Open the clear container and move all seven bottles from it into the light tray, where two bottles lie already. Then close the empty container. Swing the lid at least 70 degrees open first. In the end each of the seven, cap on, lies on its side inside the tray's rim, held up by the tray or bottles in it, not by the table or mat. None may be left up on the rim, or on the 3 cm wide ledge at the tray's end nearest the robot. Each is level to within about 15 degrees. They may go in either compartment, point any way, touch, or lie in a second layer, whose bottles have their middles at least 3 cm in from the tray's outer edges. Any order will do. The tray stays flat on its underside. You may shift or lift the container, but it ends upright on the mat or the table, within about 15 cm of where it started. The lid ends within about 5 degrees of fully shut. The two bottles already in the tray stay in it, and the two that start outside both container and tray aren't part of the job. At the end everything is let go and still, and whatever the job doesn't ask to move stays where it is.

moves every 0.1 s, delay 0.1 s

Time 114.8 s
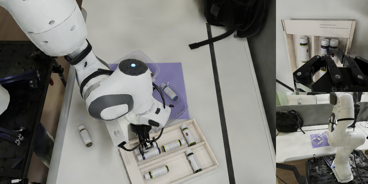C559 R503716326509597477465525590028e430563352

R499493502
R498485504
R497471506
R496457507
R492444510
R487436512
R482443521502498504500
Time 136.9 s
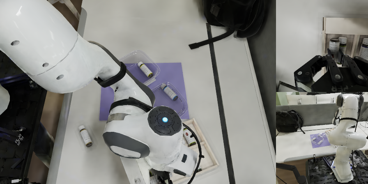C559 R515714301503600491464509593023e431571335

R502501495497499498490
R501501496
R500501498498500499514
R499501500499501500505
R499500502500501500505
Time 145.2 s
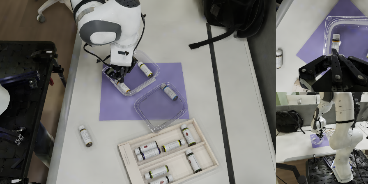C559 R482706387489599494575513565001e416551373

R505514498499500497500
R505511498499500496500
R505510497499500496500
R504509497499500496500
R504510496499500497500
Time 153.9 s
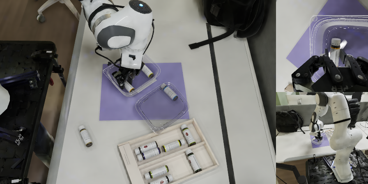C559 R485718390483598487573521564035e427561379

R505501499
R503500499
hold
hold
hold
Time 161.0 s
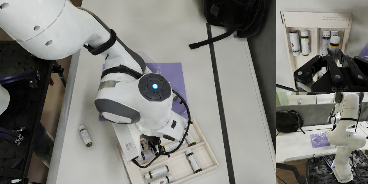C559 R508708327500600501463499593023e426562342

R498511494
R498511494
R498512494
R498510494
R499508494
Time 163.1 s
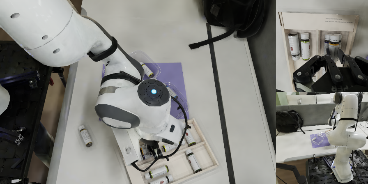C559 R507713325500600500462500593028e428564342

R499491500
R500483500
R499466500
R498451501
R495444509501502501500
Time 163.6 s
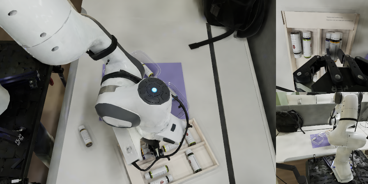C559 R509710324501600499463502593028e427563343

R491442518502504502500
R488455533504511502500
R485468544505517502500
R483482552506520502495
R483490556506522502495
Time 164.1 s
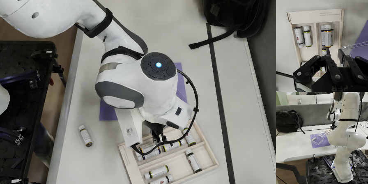C559 R511695330503600499473501596027e420555347

R483493555506522501493
R485492554505522501500
R487492552505523500495
R488491551504523499500
R489492551504523498500
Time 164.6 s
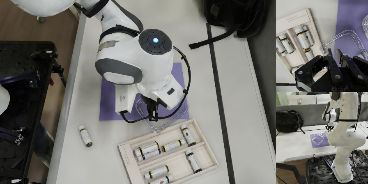C559 R509694350502600504501496600018e419553354

R488492550505523498500
R488492550505523499495
R488492549505523499495
R489492549504523499494
R489492549504522499500
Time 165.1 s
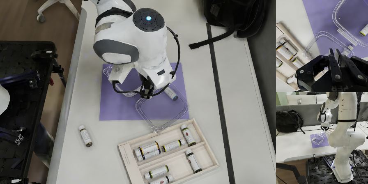C559 R509694368505600507529492595012e418552361

R488492548504522499500
R488493546505523499500
R488494545505523499495
R489496543504523499495
R489496529503517500500
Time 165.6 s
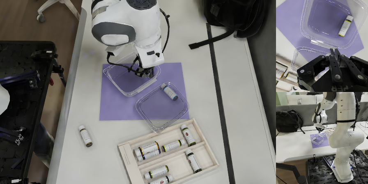C559 R508693388509599509554487583007e417551367

R490498526503515500500
R491500522503515500500
R492502521502514500500
R492502515502510500490
R492504513502509500495
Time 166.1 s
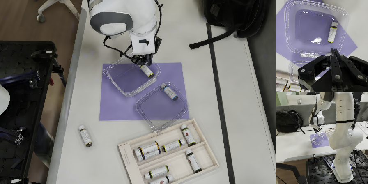C559 R507693399512599510569485571004e417552372

R493505510502508500500
R493505510502508501500
R494505510502507501500
R494504508501505501500
R495504507501505500500
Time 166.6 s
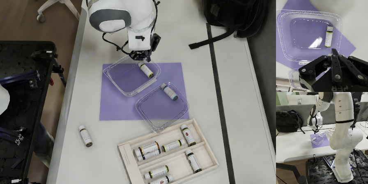C559 R507695403513599510575484565000e417552375

R496504507501505500500
R496504508502506500500
R496504507502505501500
R496503504501503501500
R497502502
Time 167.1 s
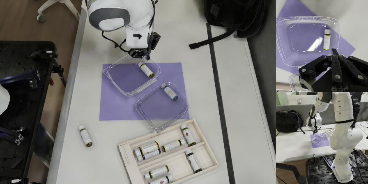C559 R506696406514599510578483561000e417553376

R498501501
R498501501
R498501501
R498501501
R498501501
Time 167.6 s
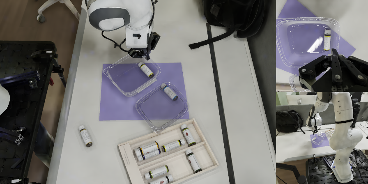C559 R506696406514599509578483560000e417553377

R498501501
hold
hold
hold
hold
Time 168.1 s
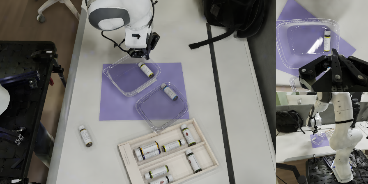C559 R506696407514599510579483559000e418553377

R500508499499499501500
R500516499498499503500
R501527500497499504500
R504532501497499505500
R505529502497499504500
R507526502497499503500
R507521502
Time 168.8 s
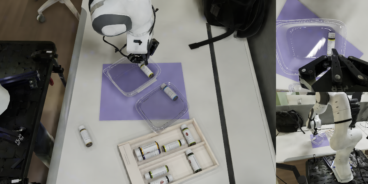C559 R505705406510599508579488560000e422557379

R507517502
R506513501
R506511500
R506510500
R505508500
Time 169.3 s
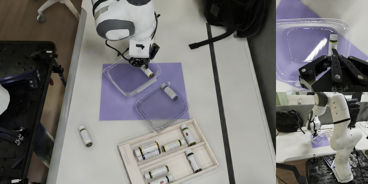C559 R505711407508599507579490560000e426562381

R505509501
R505509501
R505509501
R504506501
R504504501
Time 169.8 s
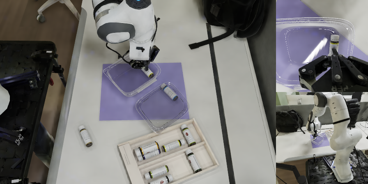C559 R505714407508599506579490560000e428563382

R504502501
R504502501
R504502501
R504502501
R503502500
R502503500
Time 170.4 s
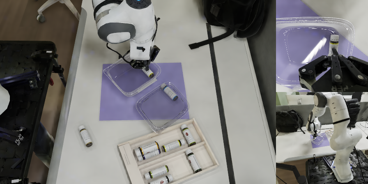C559 R506714407508599506579490561000e428564382

R502503499
R501503499
R501503499
R500503499
R500503499
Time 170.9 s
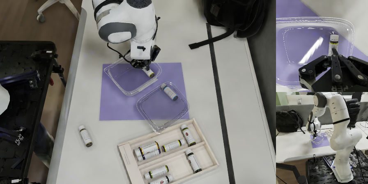C559 R506714407509599506579490560000e428564382

R500502499
R500502499
R500502499
R500502499
R497503497
R494503495
R491503493
R487503491
R484503489
R481503487
R478503486
R475503485
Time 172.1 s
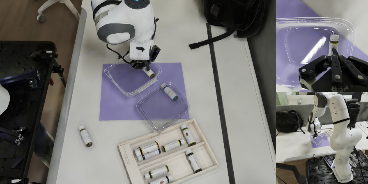C559 R506714407510599506579488560000e428564382

R473504483
R472503484
R472503484
R473503485
R477501489
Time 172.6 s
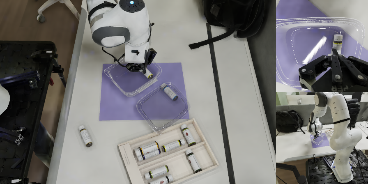C559 R502715403510599505580489559000e427563381

R484497494
R490492499501497500500
R492490501501497500500
R492480501502497500500
R492471501502497500500
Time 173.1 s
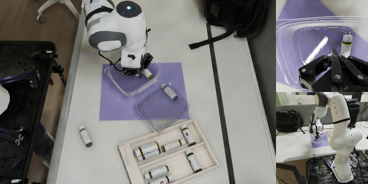C559 R499717401508600505581491559000e428563380

R495468502504498497514
R496468503505498494514
R497476505508498491535
R497484505509499490526
R497491504508499491523
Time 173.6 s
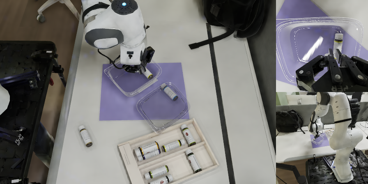C559 R502711403516598511579481559017e426560376

R497496501505499494517
R497501501503499497509
R498504502
R498503503
R498501503
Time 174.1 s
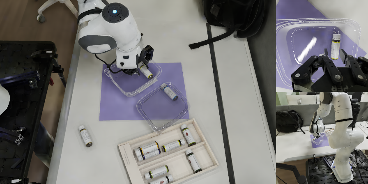C559 R502712403522596516577473558038e428561371

R499498502
R500497502
R500496501
R500496501
R500496501
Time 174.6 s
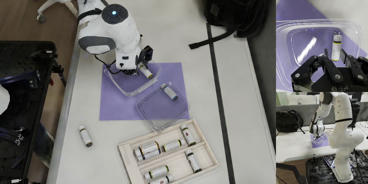C559 R502712404522596516577473558038e428561371

R500496501
R500497500
R500497500
R499497499
R499497499
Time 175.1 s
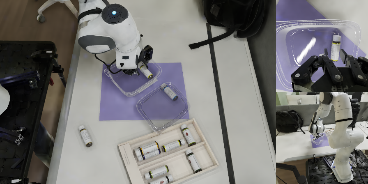C559 R502712404522596517577472558038e428561371

R499498500
R498499500
R497500500
R497500500
R497500499
R500500501498500503488
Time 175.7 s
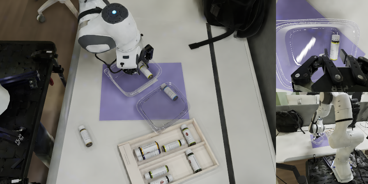C559 R502711404522596517576472558038e428561372

R504500502496500506488
R508499503494500508478
R514497505493501508487
R517497506493502508476
R517499506492502508485
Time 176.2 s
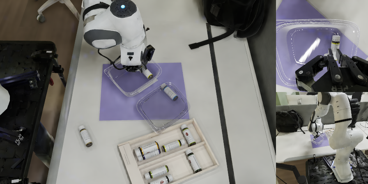C559 R503711405515598513577480560015e426560376

R514501502494502506488
R511506499495502504493
R509511497496502503500
R507513495496502502500
R507515496496502501500
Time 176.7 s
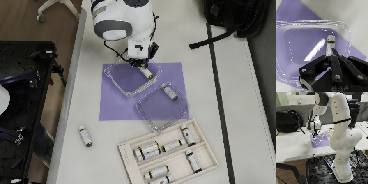C559 R505710407509599509579487560001e425561380

R507517497497501501500
R507516498497501500500
R508514498497501500500
R509511499497501500500
R509509499497501499500
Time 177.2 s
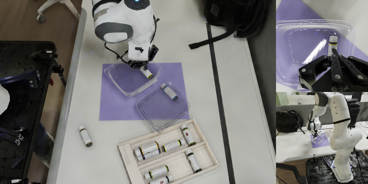C559 R504712407507599509579489560000e427562381

R509508498497501499500
R509508498497501499500
R507508498
R505506499
R503504500
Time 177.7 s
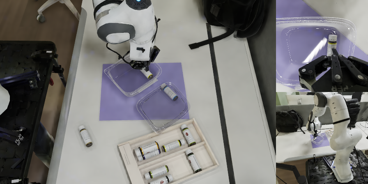C559 R506714406508599506579490560000e428563382

R501503499
R500503498
R499503498
R499503497
R499503497
R499503497
R499503497
R499502497
R499502498
R499502498
R495503496
R492503494
R489503492
R486503490
R483503488
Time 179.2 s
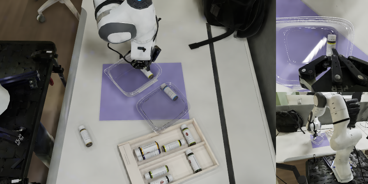C559 R507714407509599506579489560000e428564382

R480503487
R477503485
R476504485
R476503486
R476503486
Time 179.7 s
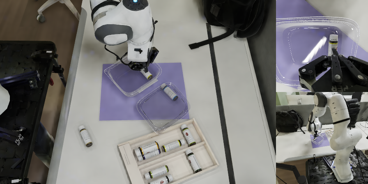C559 R504714405510599506580489559000e427563382

R476503487
R475503487
R479503490
R482502492
R486502495
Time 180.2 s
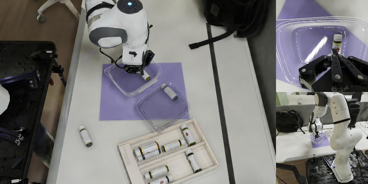C559 R500715401509599505580490559000e426562381

R491499499
R495486502502498499500
R497474503502498499500
R500469504502498498515
R501467506503498498515
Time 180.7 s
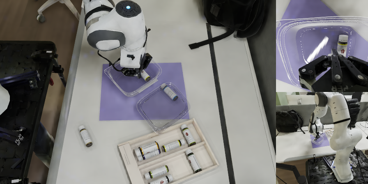C559 R499716400508600504580491559001e427562380

R501475507503498499539
R500483507503498499530
R499490508503498500526
R500492508503499500521
R501495508503499500513
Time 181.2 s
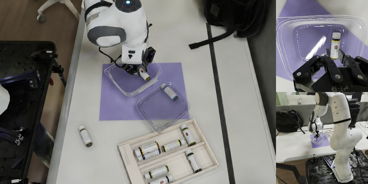C559 R501712401511599506580488559033e425560380

R501498508
R502501508
R503500507
R504499507
R504496507
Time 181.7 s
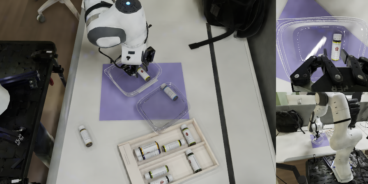C559 R501713401510599506580488559042e425560380

R504495507
R504494507
R504494507
R503495506
R502496504
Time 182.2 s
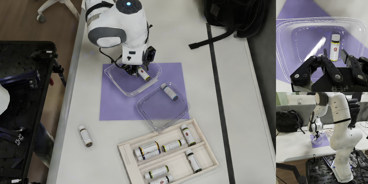C559 R501713402510599507579487559042e426561379

R500497502
R499498501
R499498500
R499498499
R499498499
R499498499
R499498499
R498499499
R498499499
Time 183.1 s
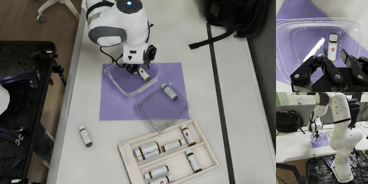C559 R502712403511599508579486560042e426561379

R498500499
R498500499
R499503499500500500490
R500505500500500500490
R501509500500500500492
R501512500
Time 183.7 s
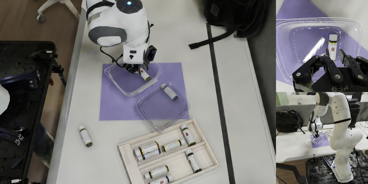C559 R502712403511599509579486559032e426561379

R502515501
R503517501
R504516502
R505516503
R506517503
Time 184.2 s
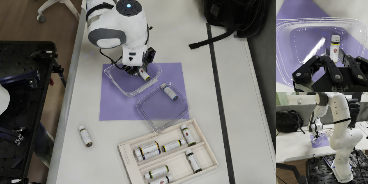C559 R501715403510599508579487560032e427562379

R507515504
R507513504
R507512503
R506511502
R506511502
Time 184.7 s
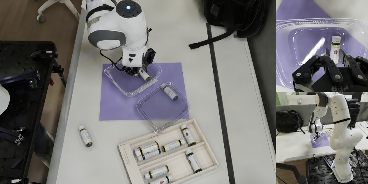C559 R501716403511599508579486560032e428563379

R506510502
R506509502
R505506502
R504503502
R502499501
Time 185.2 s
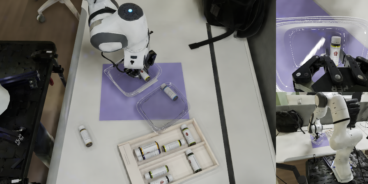C559 R503719403511599508579486560032e430565380

hold
hold
hold
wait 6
R499499500500500500468
R499498500500500500468
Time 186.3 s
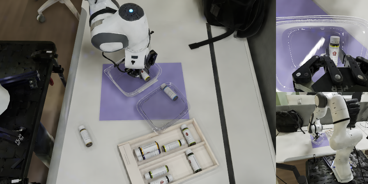C559 R503719404511599509579486559031e430565380

R499498500500500500471
R498498500500500500477
R497490499500500500477
R497481498499500500477
R495466497
R493454496
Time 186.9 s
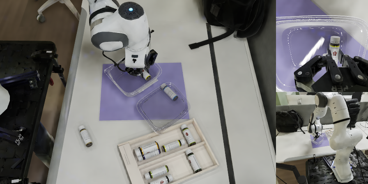C559 R504717404512599509579485559023e429564379

R491445492
R491440487
R492450475498494503490
R494463464497487503490
R496479454496483503490
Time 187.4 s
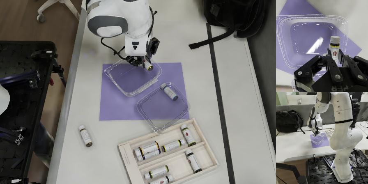C559 R505699402513599510577484562023e419554376

R497491449496482503490
R498498450496482503490
R499500453497482503490
R500500455497481503490
R502499456497481503490
